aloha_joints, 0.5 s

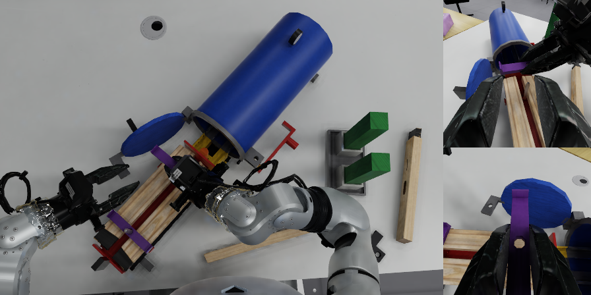R joints -46 -20 42 -33 96 57 -63, 250 88 177, 58 65 -50, 75 -67 0, 16. L joints 19 62 36 -34 -61 42 -51, 225 153 224, 49 -80 -34, -84 -55 7, 28. Camera 123 12 839, 23 -1 -97, -4 -100 0
[0.336, 1.086, 0.622, -0.596, -1.066, 0.725, -0.892, 0.35, -0.796, -0.340, 0.728, -0.579, 1.680, 0.996, -1.101, 0.19]

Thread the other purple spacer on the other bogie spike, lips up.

[0.336, 1.086, 0.622, -0.596, -1.067, 0.725, -0.892, 0.36, -0.719, -0.310, 0.787, -0.571, 1.577, 0.962, -1.073, 0.01]
